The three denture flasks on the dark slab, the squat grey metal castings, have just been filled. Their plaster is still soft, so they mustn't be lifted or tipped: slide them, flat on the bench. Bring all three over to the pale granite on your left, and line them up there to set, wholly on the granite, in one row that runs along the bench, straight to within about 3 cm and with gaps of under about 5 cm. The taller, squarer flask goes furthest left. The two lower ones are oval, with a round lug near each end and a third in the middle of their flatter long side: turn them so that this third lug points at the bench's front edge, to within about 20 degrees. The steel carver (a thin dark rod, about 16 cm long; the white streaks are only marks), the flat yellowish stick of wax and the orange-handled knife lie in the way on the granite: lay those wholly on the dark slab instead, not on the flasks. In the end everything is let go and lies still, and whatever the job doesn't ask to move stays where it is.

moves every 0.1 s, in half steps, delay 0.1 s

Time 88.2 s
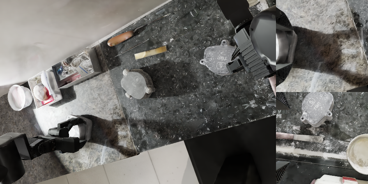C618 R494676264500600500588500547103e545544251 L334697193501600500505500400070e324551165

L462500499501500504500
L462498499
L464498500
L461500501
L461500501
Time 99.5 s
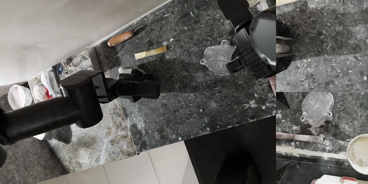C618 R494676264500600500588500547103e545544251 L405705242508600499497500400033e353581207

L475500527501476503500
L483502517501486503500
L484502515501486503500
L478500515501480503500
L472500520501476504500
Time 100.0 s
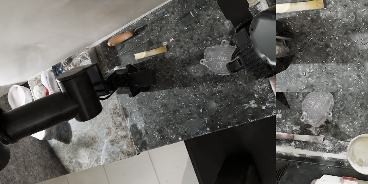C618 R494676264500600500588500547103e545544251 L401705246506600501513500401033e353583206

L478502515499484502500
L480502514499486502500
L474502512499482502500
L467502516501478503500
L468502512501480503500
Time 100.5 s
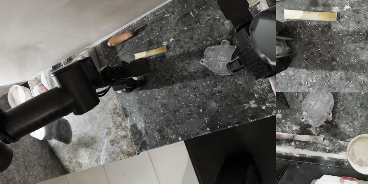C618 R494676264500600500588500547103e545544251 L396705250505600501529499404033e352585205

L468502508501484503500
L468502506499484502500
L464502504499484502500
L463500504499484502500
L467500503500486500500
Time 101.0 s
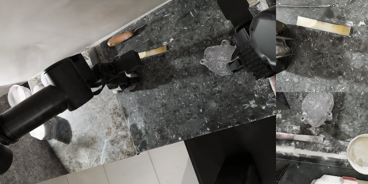C618 R494676264500600500588500547103e545544251 L389705251504600501542499409033e350586203

L468502501501488503500
L467502497501488503500
L464502494499488502500
L462502493499488502500
L464502494499490502500
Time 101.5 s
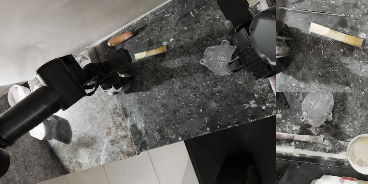C618 R494676264500600500588500547103e545544251 L382705251503600502551500414033e347586199

L465502492499490502500
L465502490499492502500
L466502488499492502500
L467502486499494502500
L469502487499494502500
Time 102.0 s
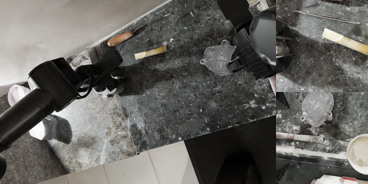C618 R494676264500600500588500547103e545544251 L375705249503600502557500418033e344585196

L469500487
L469500487499494502500
L467500486
L467500486499496502500
L467500486499496502500
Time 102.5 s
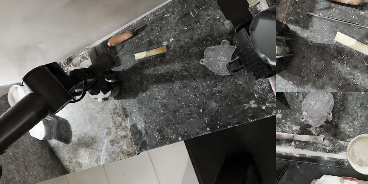C618 R494676264500600500588500547103e545544251 L367705245502600501560500420033e340584192

L467500486
L469500485500496500500
L467500484
L468502482499496502500
L467500484
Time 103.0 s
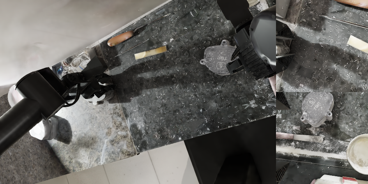C618 R494676264500600500588500547103e545544251 L361705242502600501562500422033e336583188

L469500485499496502500
L469500485
L470500483
L468500482499496502500
L468500482
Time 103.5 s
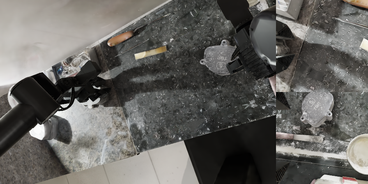C618 R494676264500600500588500547103e545544251 L355705239502600501564500423033e334582184

L470500483
L470500483499496502500
L468502482
L471502481
L471500481498498499500
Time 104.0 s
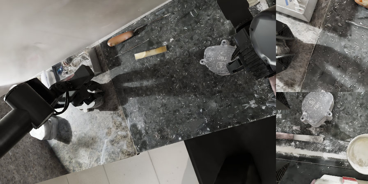C618 R494676264500600500588500547103e545544251 L349705235501600501565500424033e331580180

L469500480498496499500
L466500483
L466500482499496502500
L468500482
L468500482499496502500
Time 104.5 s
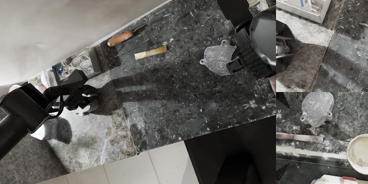C618 R494676264500600500588500547103e545544251 L342705230502600501567499426033e329579175

L469500480
L469500480
L469500480499496502500
L471500481
L471500481
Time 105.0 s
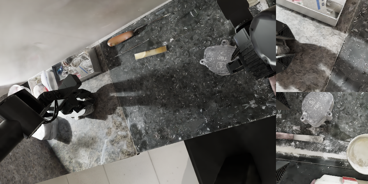C618 R494676264500600500588500547103e545544251 L336705226501600500568500427033e327578171

L471500481499496502500
L469500480
L469500480
L467500480
L472500484499496502500
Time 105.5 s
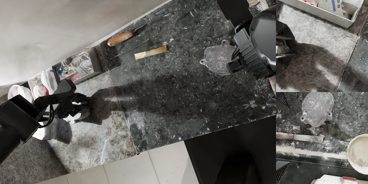C618 R494676264500600500588500547103e545544251 L330705222501600500569500428033e326577167

L474500484
L473500482
L468502478499496502500
L473502482
L476500485
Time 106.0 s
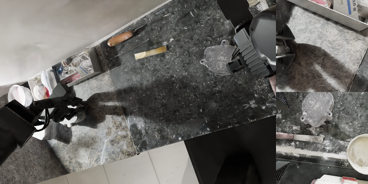C618 R494676264500600500588500547103e545544251 L325705218500600500571500429033e325576163

L474500482500498500500
L476500485
L486500493
L497500501
L507500511
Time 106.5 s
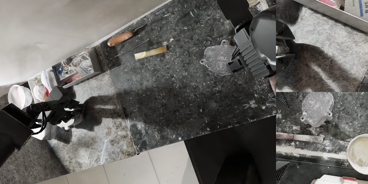C618 R494676264500600500588500547103e545544251 L322705216501600500571500430033e325576161

L515498518
L516488521
L513480517
L506454513
L502430507
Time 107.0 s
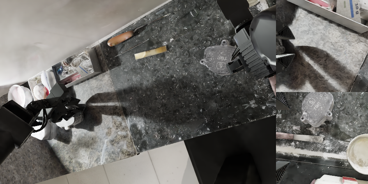C618 R494676264500600500588500547103e545544251 L325702218500600500571499430033e325574162

L497406509502498501540
L497392509502498501540
L495430513504500501540
L496476511504500501524
L497498501500500500512
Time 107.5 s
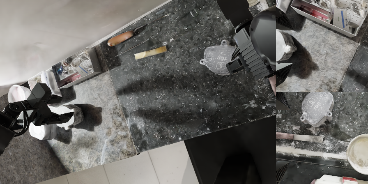C618 R494676264500600500588500547103e545544251 L324684219500600500572500430079e323567155

L498500499500500500505
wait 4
R499502502e500500500
R499502510502498501500e497500501
R496504522506494502500e495500502
R493504531509488503500e492498504
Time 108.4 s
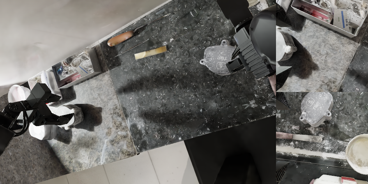C618 R494676265500600501587500549103e544544251 L324684219500600500572500430084e323567155

R488504540513486505500e490498505
R485506548515482505500e488500509
R484506552518478504500e486500510
R478504556518476504500e483500511
R469502557517470506500e481500512
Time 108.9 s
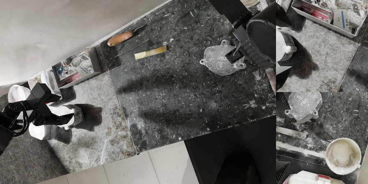C618 R490677277494599514578496563103e541544253 L324684219500600500572500430084e323567155

R462500559518466509500e479500512
R457498555518464509500e479500512
R457498550519460507500e476502513
R450498544517456506500e474502514
R446498534516452503500e472502513
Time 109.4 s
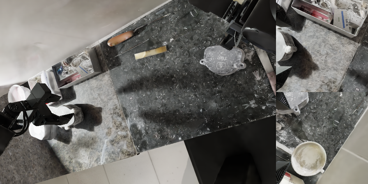C618 R479677291480594526552488584103e536544256 L324684219500600500572500430084e323567155

R443498524516450503500e472504513
R442498513514446503500e472504513
R446502502511444500500e470504513
R449506494509444499500e470506513
R454508486508442496500e468506512
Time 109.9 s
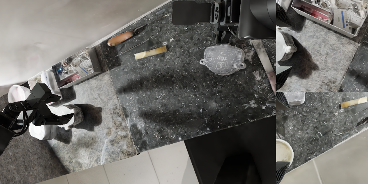C618 R464676295465591524505477597103e529545259 L324684219500600500572500430084e323567155

R466512477507440492500e469506510
R471516473506440489500e469508510
R481520470504442489500e469510510
R491522467505444487500e469508508
R503524469506444483500e471508509
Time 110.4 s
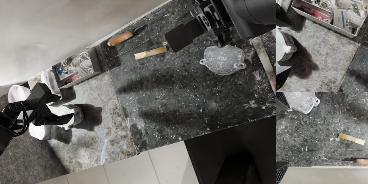C618 R457681287465593507446474580103e520547262 L324684219500600500572500430084e323567155

R508524471504446482500e472510507
R514522478504450482500e472510507
R521524484505452480500e475510506
R526522488505454480500e475510506
R526520492507458481500e477508505
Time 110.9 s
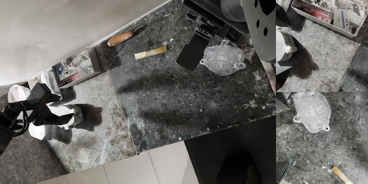C618 R462686281481598498412484544103e513549263 L324684219500600500572500430084e323567155

R529518497507462481500e480508503
R525514501506468483500e482508502
R521512506505472485500e484508503
R520510505505476487500e485506501
R515506505503482491500e489506502
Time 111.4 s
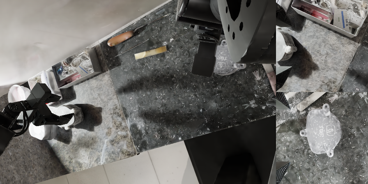C618 R469690282495600500402495518103e509550264 L324684219500600500572500430084e323567155

R511504504503486492500e491504501
R509504505502492494500e496504501
R504502501e497504501
hold
hold
